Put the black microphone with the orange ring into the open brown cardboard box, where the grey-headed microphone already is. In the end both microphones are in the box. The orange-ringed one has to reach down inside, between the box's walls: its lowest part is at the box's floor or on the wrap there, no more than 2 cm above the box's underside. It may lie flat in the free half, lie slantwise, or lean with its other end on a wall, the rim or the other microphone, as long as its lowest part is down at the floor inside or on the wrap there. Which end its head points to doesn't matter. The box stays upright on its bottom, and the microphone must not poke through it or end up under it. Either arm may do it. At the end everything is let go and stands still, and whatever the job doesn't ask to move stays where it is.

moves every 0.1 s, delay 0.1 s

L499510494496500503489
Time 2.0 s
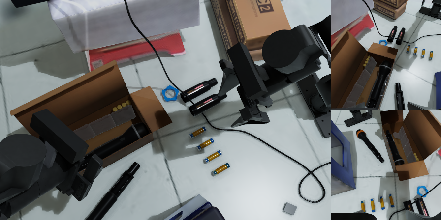C570 R531649306429567478470501596074 L461649281548566558577501436073

L499520487492499506489
L497537476485498511500
L498550469479497515500
L496560467476496518500
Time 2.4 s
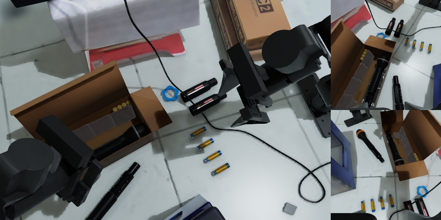C570 R531649306429567478470501596074 L460655275543576549576500435063

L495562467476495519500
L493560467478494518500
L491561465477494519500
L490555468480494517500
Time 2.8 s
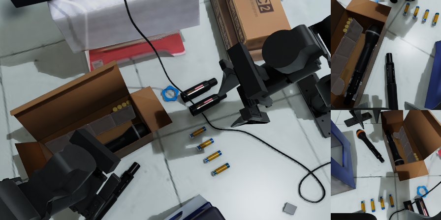C570 R531649306429567478470501596074 L460671265527591531578498437063

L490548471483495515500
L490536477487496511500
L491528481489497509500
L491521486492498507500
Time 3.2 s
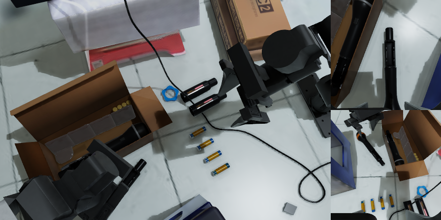C570 R531649306429567478470501596074 L460679260518596521580498440063

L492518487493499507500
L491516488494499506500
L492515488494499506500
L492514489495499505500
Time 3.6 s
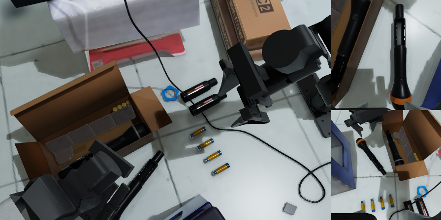C570 R531649306429567478470501596074 L460680260517597520580498441063

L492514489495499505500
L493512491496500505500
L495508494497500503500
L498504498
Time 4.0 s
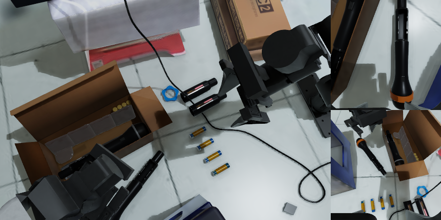C570 R531649306429567478470501596074 L458683257512598516581500441063

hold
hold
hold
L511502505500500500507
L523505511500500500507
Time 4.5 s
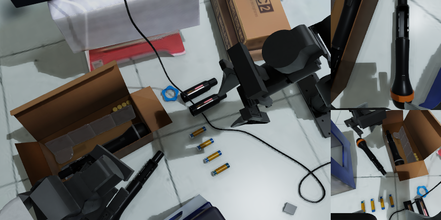C570 R531649306429567478470501596074 L458685257510598514581500441067

L537505518501500499505
L548499525503499497500
L547502527504499495500
L542510525504499495500
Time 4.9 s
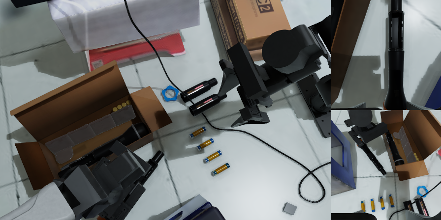C570 R531649306429567478470501596074 L470690262509599513581500441070

L528517518503499497500
L519521514503500497500
L513516511503500497488
L508515508502500498488
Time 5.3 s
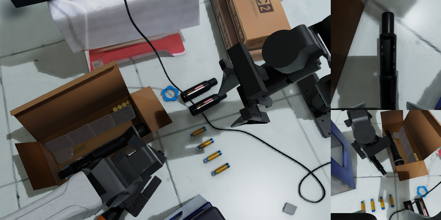C570 R531649306429567478470501596074 L475696266512598515581499441060

L502513504
L501511503
L501505503
L502502504
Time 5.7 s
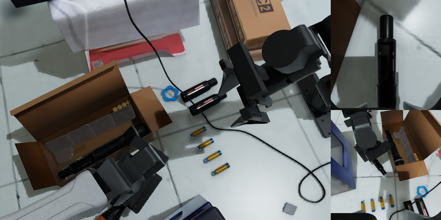C570 R531649306429567478470501596074 L476700266512598515581499441059

L502501503
L501501503
L502501503
L502501503
L501501503
L500501502
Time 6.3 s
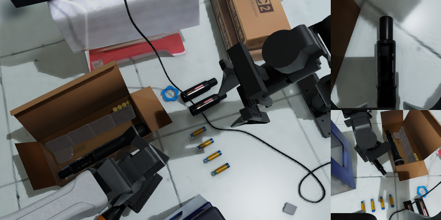C570 R531649306429567478470501596074 L476700266512598515581499441059

L500500502
hold
hold
L500500501501500500460
L500500501501500500460
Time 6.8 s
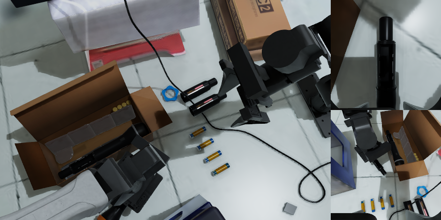C570 R531649306429567478470501596074 L476700267512598515581499441043

L499500501500500501460
L499500500500500501473
L499500500500500501473
L499500500500500500473
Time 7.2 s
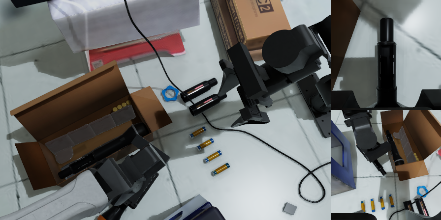C570 R531649306429567478470501596074 L476700267512598515581499441028

L501493502501500499490
L502486502503500497490
L505465500506503495490
L507444498509507493490
L506421502513511490490
L511406510517516487490
L499409530519516486490
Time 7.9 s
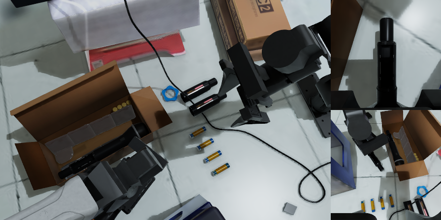C570 R531649306429567478470501596074 L474686265514597519576501435028

L485421545518516488490
L470439557516515491490
L462450564514514492490
L463463561514517491490
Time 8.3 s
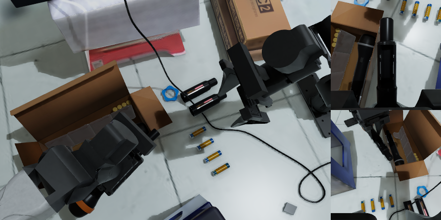C570 R531649306429567478470501596074 L464669284525592531569506428028

L467471558515519489490
L476480547514519490490
L481487535512518491490
L490492519509515494490
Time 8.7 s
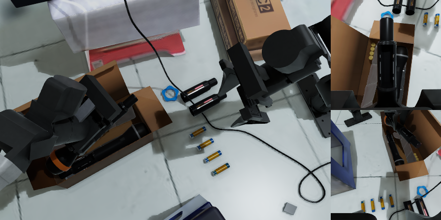C570 R531649306429567478470501596074 L454667302535586538561509421028

L495494510506512495490
L500492503504509496490
L502490501504506496490
L502490500503504496490
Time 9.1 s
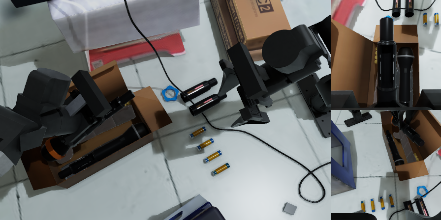C570 R531649306429567478470501596074 L453668303539585536555510417028

L501490500503502496490
L500490500503502497490
L500490500503501497490
L499490500503501497490
